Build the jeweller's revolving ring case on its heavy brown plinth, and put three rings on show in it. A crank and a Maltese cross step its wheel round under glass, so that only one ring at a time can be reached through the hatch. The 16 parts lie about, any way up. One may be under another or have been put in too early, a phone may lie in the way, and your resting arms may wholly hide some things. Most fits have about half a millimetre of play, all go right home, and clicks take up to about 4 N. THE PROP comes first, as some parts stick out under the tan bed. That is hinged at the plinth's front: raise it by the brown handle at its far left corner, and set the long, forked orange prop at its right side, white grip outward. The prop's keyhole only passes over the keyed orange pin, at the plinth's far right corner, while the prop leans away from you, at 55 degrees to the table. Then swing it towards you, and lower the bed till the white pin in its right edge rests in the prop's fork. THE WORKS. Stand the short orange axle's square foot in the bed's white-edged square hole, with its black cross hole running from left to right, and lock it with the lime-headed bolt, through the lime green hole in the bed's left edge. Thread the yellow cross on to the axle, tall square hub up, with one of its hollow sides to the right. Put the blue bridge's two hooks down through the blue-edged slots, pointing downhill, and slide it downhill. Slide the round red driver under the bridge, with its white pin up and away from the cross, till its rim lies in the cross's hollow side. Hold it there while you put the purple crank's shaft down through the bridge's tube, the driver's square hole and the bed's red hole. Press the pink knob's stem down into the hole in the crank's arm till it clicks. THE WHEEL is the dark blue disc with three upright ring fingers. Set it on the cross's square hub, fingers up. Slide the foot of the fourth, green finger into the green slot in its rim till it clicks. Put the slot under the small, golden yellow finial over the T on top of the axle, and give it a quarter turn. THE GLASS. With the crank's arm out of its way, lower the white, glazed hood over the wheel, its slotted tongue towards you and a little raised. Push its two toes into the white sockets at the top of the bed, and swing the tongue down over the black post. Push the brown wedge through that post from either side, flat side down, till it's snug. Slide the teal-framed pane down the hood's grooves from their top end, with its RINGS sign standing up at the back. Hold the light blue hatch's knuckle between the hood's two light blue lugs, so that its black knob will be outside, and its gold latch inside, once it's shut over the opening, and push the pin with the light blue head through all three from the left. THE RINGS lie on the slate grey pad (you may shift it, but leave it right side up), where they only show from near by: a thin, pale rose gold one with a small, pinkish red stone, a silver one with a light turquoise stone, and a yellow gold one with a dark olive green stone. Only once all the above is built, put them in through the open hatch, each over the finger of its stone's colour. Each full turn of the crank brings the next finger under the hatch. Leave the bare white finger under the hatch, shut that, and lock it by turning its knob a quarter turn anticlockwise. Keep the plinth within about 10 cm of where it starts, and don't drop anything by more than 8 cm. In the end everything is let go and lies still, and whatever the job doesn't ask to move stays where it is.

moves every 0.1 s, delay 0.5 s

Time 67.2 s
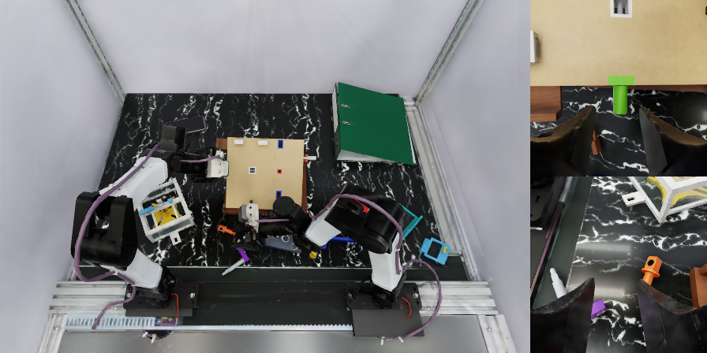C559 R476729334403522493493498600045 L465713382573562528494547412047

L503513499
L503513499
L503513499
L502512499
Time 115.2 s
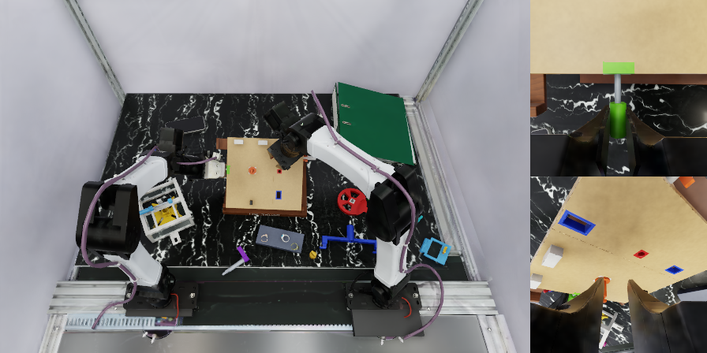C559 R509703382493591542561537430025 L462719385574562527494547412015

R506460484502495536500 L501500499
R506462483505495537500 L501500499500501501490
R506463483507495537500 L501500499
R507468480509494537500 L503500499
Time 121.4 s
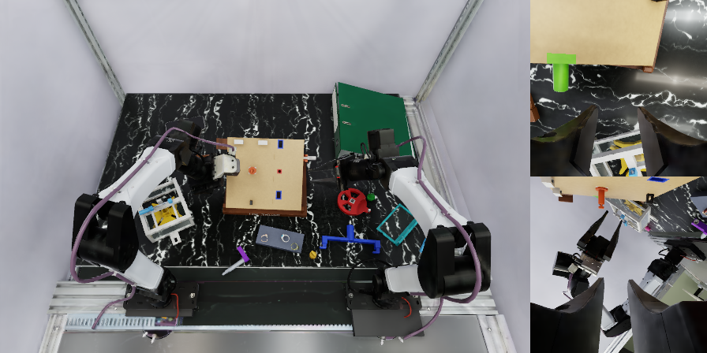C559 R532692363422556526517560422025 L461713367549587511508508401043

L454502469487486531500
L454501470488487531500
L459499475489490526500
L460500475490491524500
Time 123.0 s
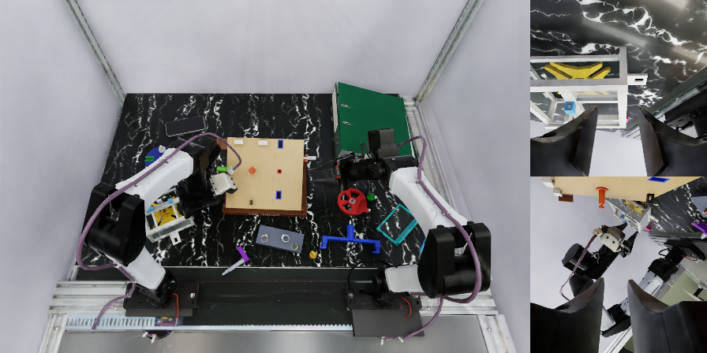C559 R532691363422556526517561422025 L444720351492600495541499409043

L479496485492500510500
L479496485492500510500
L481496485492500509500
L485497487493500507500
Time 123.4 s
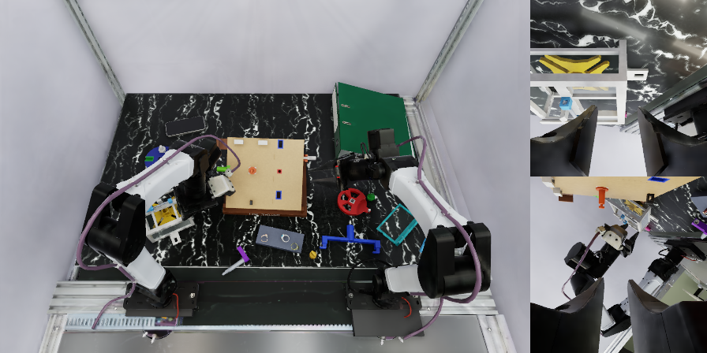C559 R532691363422556526517561422025 L443720350488599494542500409043

L489497491495500504500
L493498494497500502500
L497499497
hold
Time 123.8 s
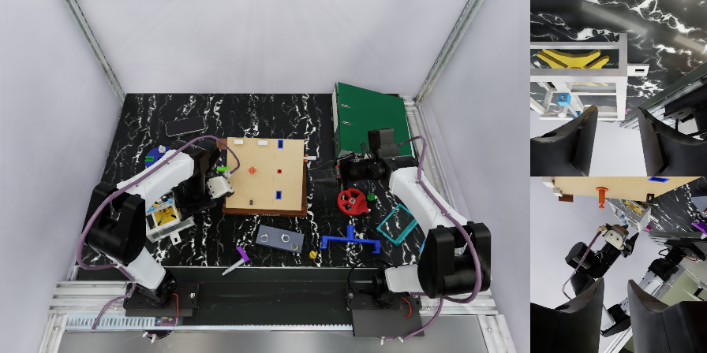C559 R532691363422556526517561422025 L441720348484598493542500409043

hold
L502500502
L502500502
L502500502
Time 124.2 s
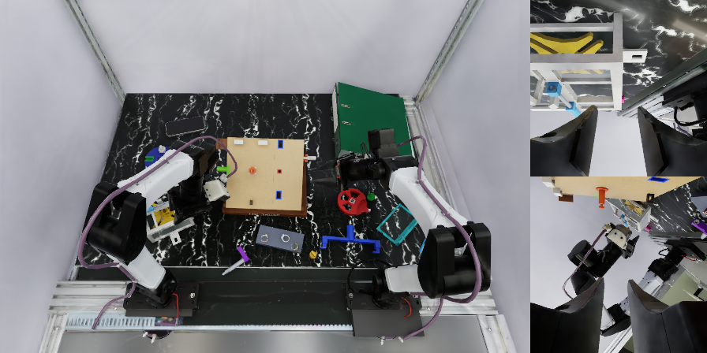C559 R532691363422556526517561422025 L437719346479597488542498409043

L502500502
L502500501
L502500501
L502500502
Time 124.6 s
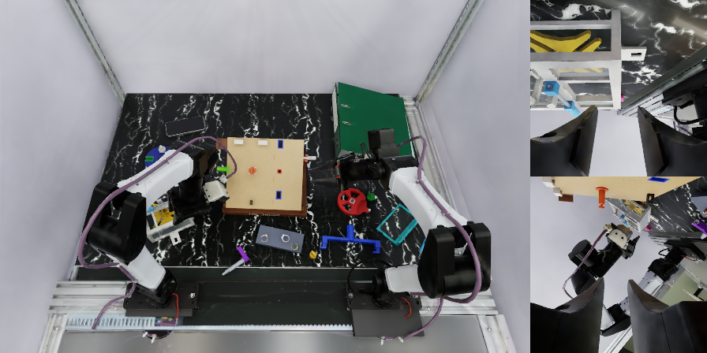C559 R532691363422556526517561422025 L437719345479597487542497409043

L501500502
L496507500
L491513499
L491513498502499500500
L491512500503499499500
L494510503505500499500
L495507503505500498500
L495507503504501499500
L496506503504501499500
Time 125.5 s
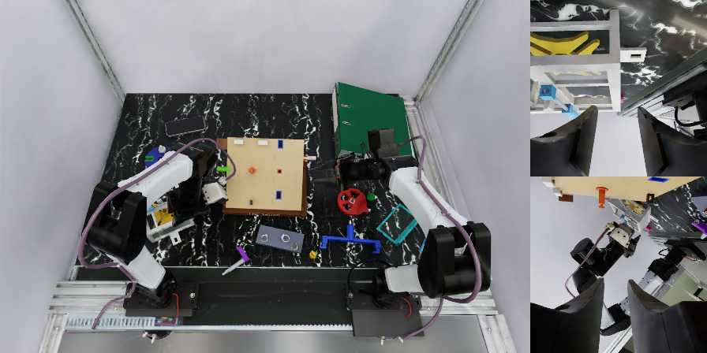C559 R532691363422556526517561422025 L436721344478597485542496409043

L496505503503501499500
L496505502503500500500
L495505503503500500500
L496505502503500500500
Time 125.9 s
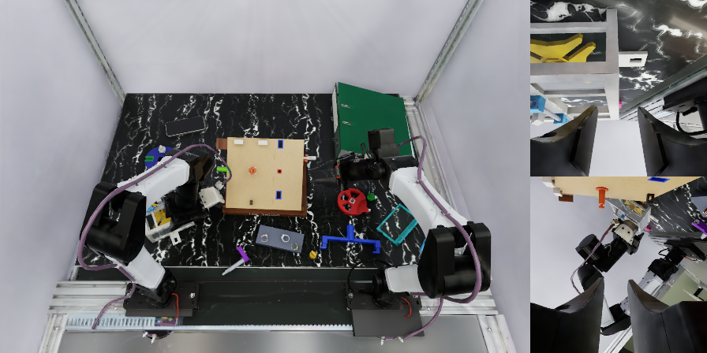C559 R532691363422556526517561422025 L433725343479597485543496410043

L495504502503500500500
L496503502503500500500
L497502503503500500500
L498500503503501500500
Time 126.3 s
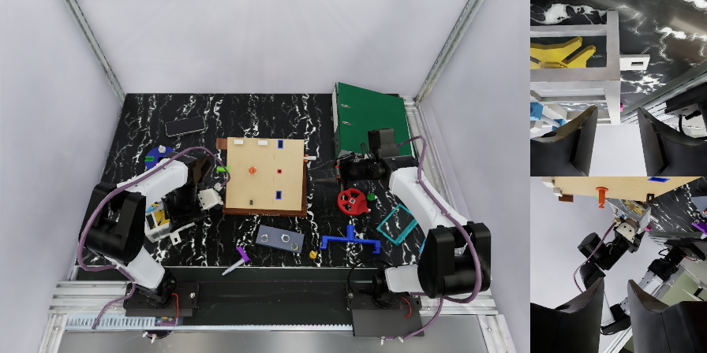C559 R532691363422556526517561422025 L432727343480597486542496410043

L498499504503501500500
L498499503503500500500
L498499503503500500500
L498498503503500500500
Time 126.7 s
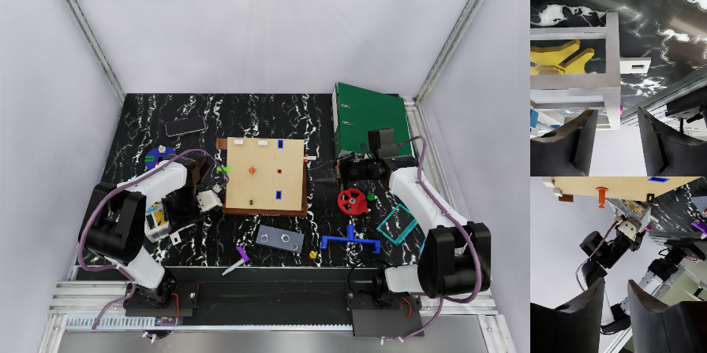C559 R532691363422556526517561422025 L432729342480597486543495410043

L499498503
L499499502
hold
hold
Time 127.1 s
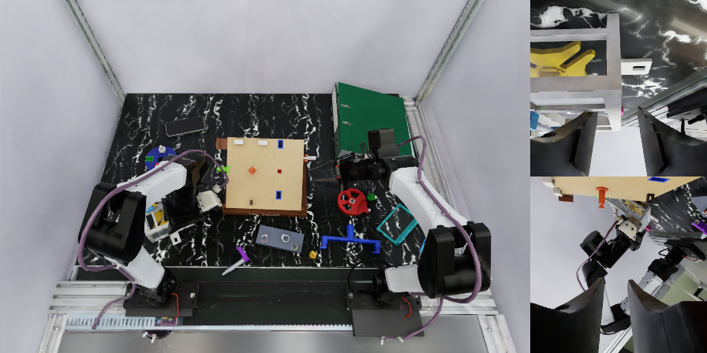C559 R532691363422556526517561422025 L431729342480597486542496409043

hold
hold
hold
L500500500500500500460
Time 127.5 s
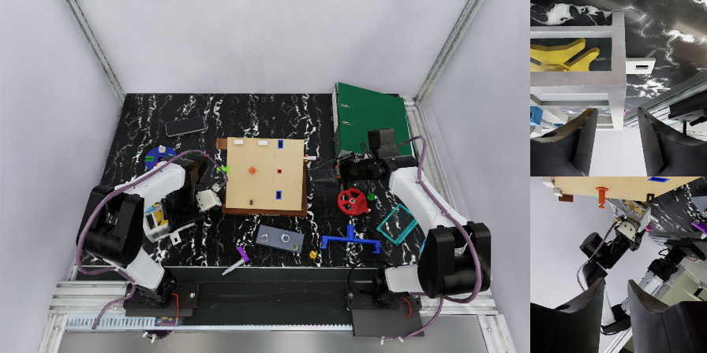C559 R532691363422556526517561422025 L431729343480597489542498409043

L500500500500500500460
L500500500500500500468
L500500499500500500489
L500500500500500500489
L500500500500500500489
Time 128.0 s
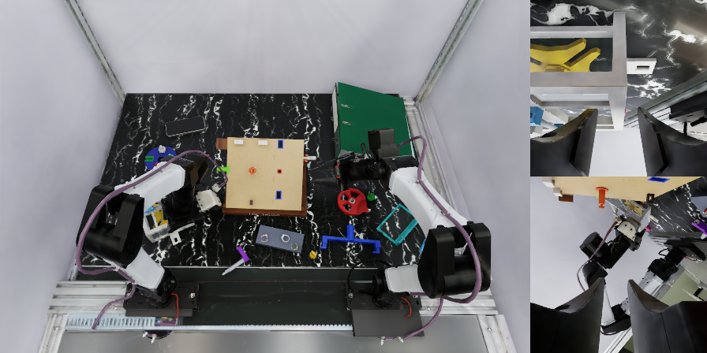C559 R532691363422556526517561422025 L431729343480597489542498409038

L501495500
L501490501
L501478500
L501466500
L501467501
L501475502
L500486498
L500492497
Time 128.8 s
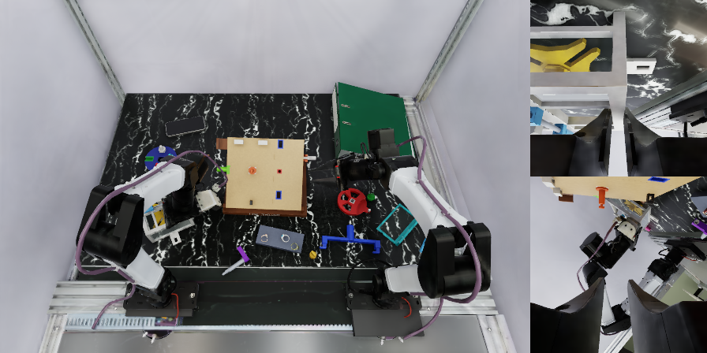C559 R532691363422556526517561422025 L431729343480597489542498409012

L501493500
L501493501
L501494502
L501496502
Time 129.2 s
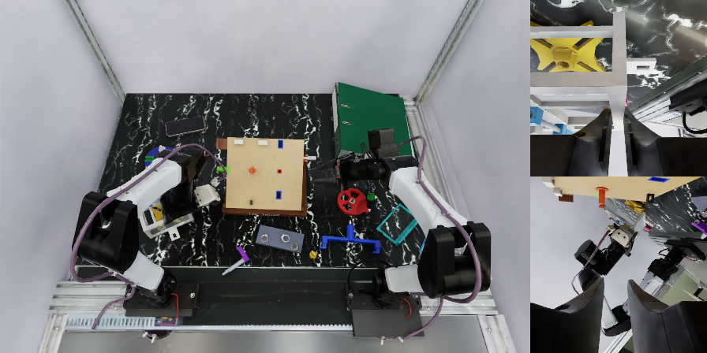C559 R532691363422556526517561422025 L431722344481598490542499409012

hold
hold
hold
hold
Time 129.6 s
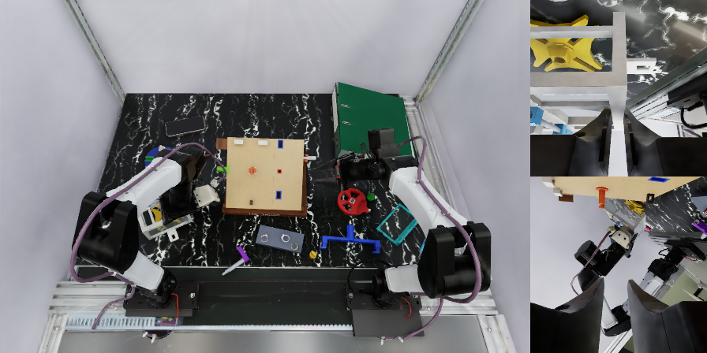C559 R532691363422556526517561422025 L431721343480597489542498409012

hold
L486489509501505498490
L471477517501510497490
L458475521501514497490
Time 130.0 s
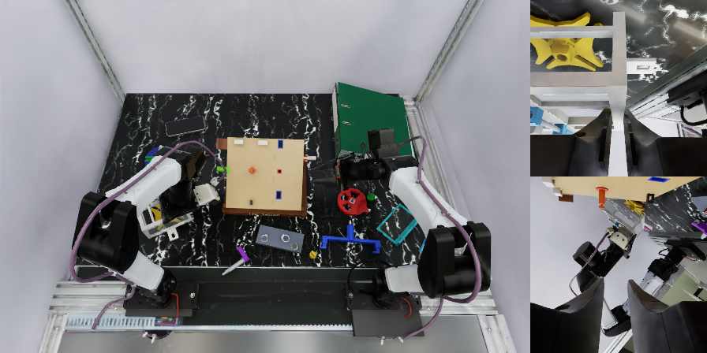C559 R532691363422556526517561422025 L431720343480597489542498409012

L453478520502517498490
L456485514501519499490
L455492512500520501490
L454496513502521502490
L454498514503520502490
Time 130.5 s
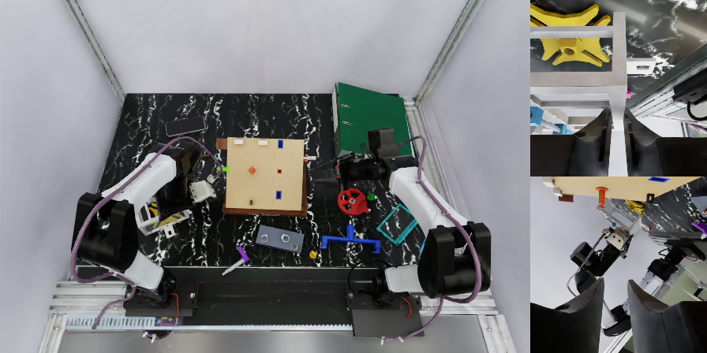C559 R532691363422556526517561422025 L427717346482598489540497409012

L453504514505520503490
L453509512504520504490
L457513510504518505490
L461517507503517505490
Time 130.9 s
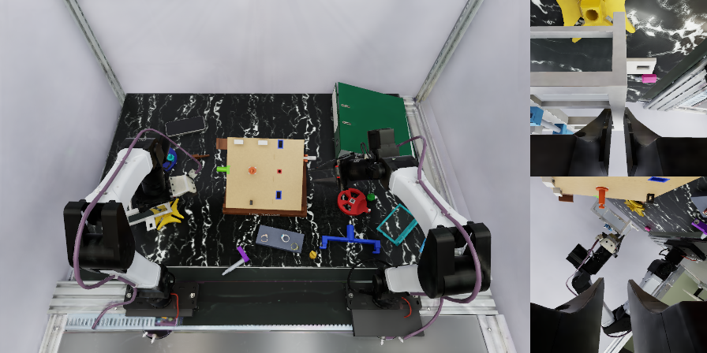C559 R532691363422556526517561422025 L413714349485598490530495405012

L467517507504515505490
L475514507504512505490
L480513507504510505490
L482512507504508505490
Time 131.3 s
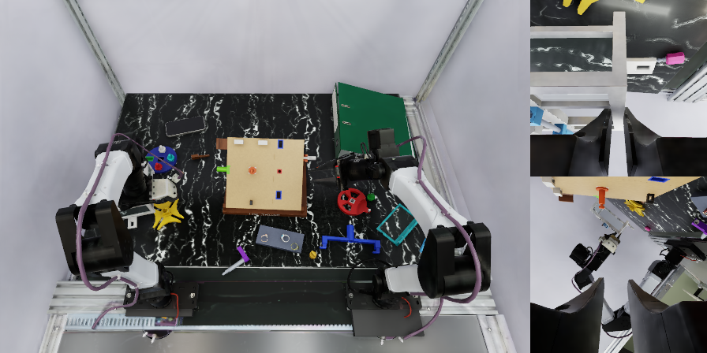C559 R532691363422556526517561422025 L400715350484598493516495401012

L486511506504506504490
L488512504504504504490
L492512505503503504490
L493513504503502503490
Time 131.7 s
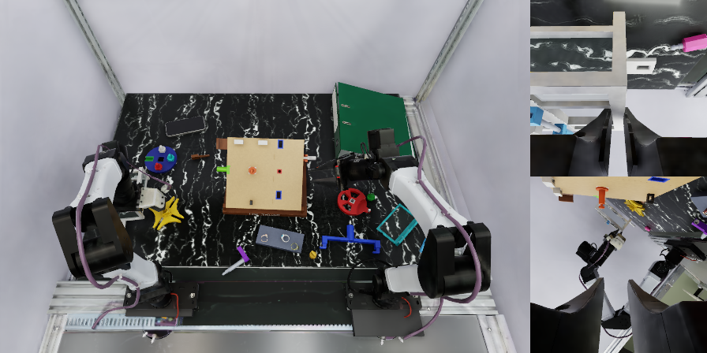C559 R532691363422556526517561422025 L391720349482598494505495400012

L493513504503501503490
L494514503503501503490
L495516503502500503490
L495513502502500503490
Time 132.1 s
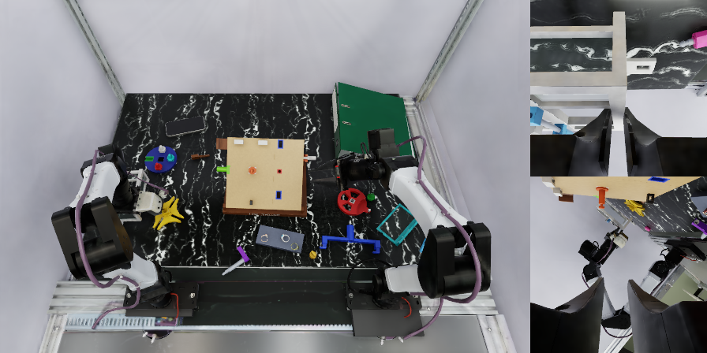C559 R532691363422556526517561422025 L389723350481598496500496400012

L495511503502500503490
L495510503502500503490
L495508502502500502490
L495508502
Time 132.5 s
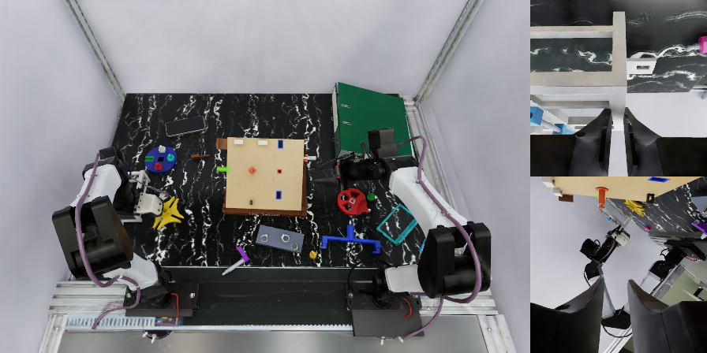C559 R532691363422556526517561422025 L388725350480598497499497400012

L496507501
L496506501
L496506501
L496506501
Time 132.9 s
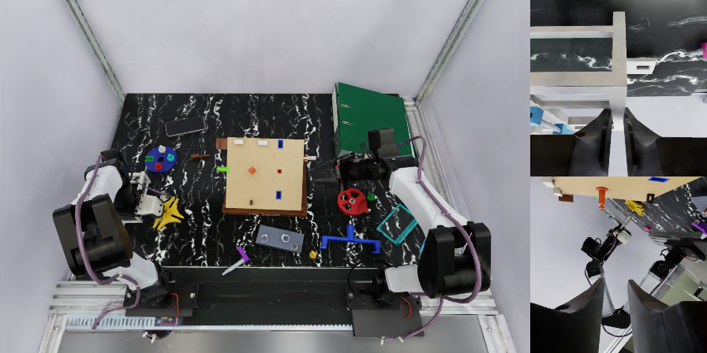C559 R532691363422556526517561422025 L388727350480598497499497400012

L496505501
L497503501
L498502501
hold
hold
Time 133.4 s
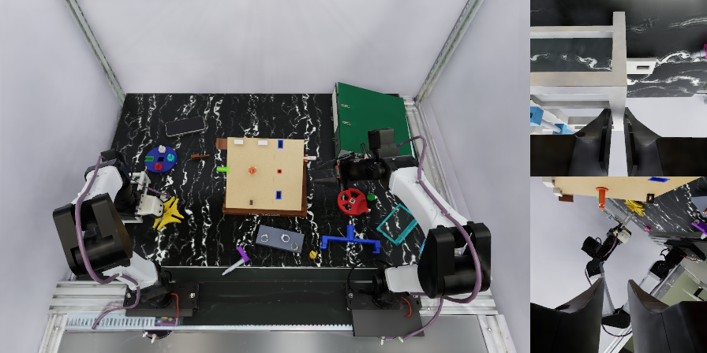C559 R532691363422556526517561422025 L388728350480598497499497400012

hold
hold
hold
L501500499500500500514
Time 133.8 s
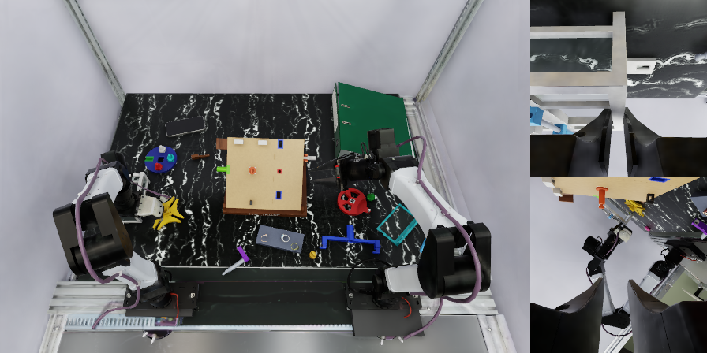C559 R532691363422556526517561422025 L387729351478598499499498400012

L501500499500500500514
L501500499500500500513
L502501498
L502501497
L502501498
L502500499
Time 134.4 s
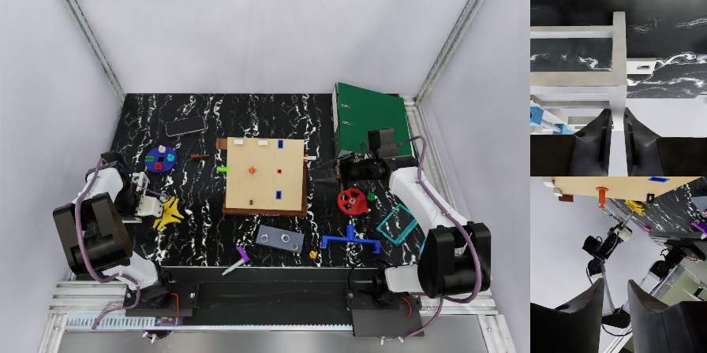C559 R532691363422556526517561422025 L387729351478597499499499400017

L506495500
L509491500
L516481500
L521471501
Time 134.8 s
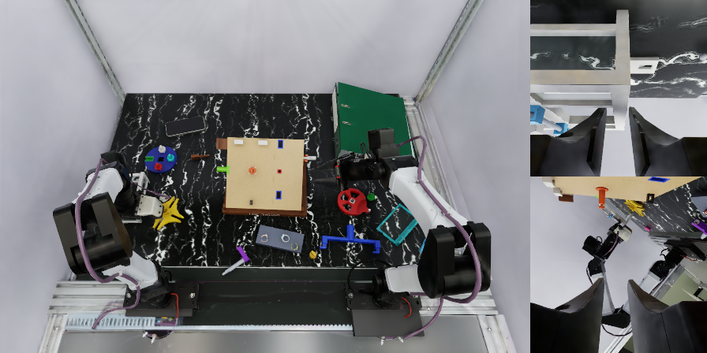C559 R532691363422556526517561422025 L386729351477597499499499400025

L518468502
L513469503
L507480499501497500500
L504487497
L502490499
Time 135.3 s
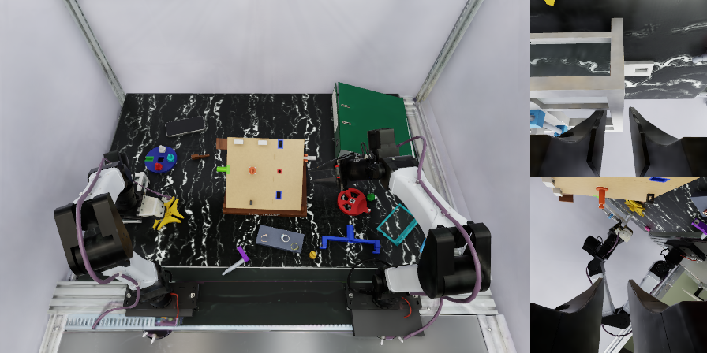C559 R532691363422556526517561422025 L389728350478598498498497400025

L501490502
L500490503
L500490504
L500491504
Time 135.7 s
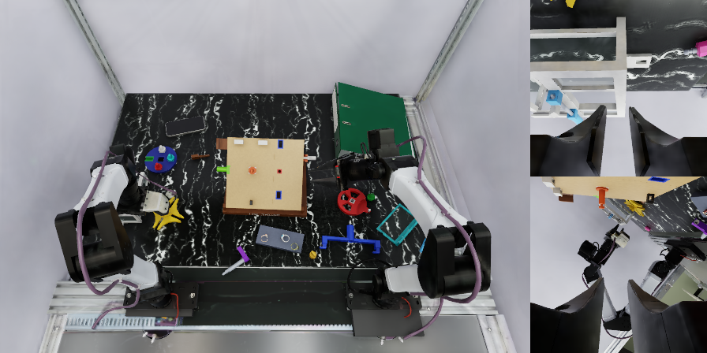C559 R532691363422556526517561422025 L393722351478598499498498400025

L500494503
L500498501
hold
hold
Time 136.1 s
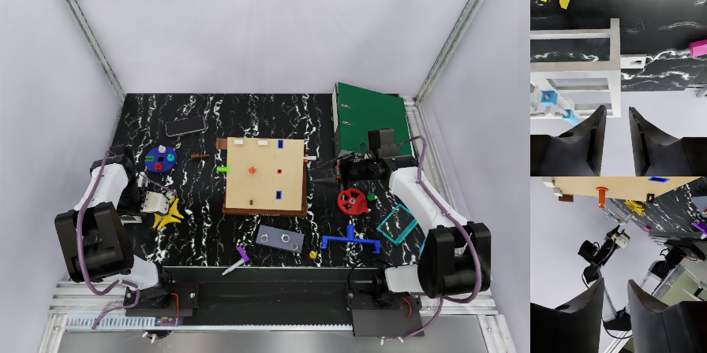C559 R532691363422556526517561422025 L393721350478598497499497400025

hold
hold
L514496505501497497500
L527491510503494495500
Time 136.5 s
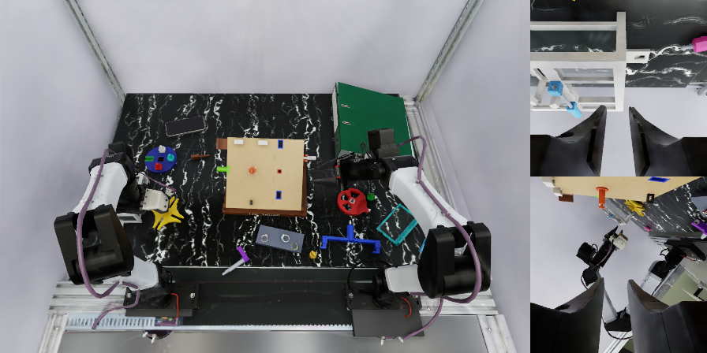C559 R532691363422556526517561422025 L393719351478598499499499400025

L537488514504492493500
L543495512503488491500
L546504508501485488500
L546510506499484487500
L546517505498483486500
L543520505498482486500
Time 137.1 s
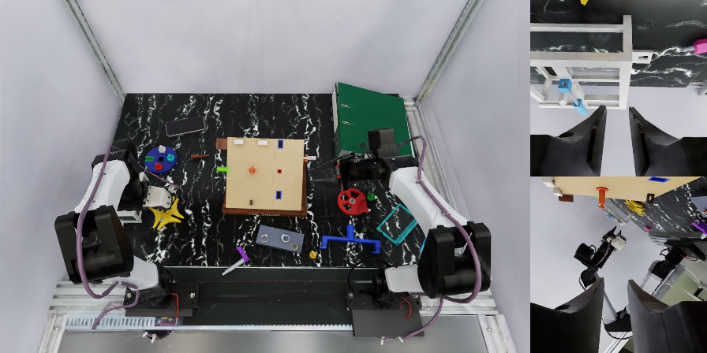C559 R532691363422556526517561422025 L397717354478598502500502400025

L539523504498483487500
L530519503499486489500
L524518503500489491527
L519518505501491492527
